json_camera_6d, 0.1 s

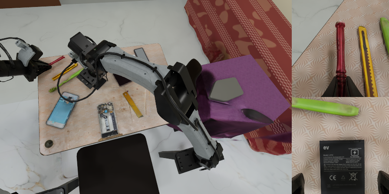R -233 -93 618, -44 12 89, 57 -73 38, 81. L -433 -136 611, 44 -25 86, 70 69 -16, 10. Camera 614, 12 -37 -92
{"right": {"position": [-0.233, -0.093, 0.618], "rotation": [-0.696, -0.671, -0.256, 0.566, -0.732, 0.378], "gripper": 0.081}, "left": {"position": [-0.433, -0.136, 0.611], "rotation": [0.555, -0.677, -0.483, 0.704, 0.692, -0.160], "gripper": 0.010}}

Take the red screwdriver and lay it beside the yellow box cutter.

{"right": {"position": [-0.233, -0.093, 0.618], "rotation": [-0.696, -0.670, -0.256, 0.566, -0.733, 0.377], "gripper": 0.081}, "left": {"position": [-0.433, -0.133, 0.614], "rotation": [0.550, -0.683, -0.481, 0.706, 0.688, -0.170], "gripper": 0.000}}
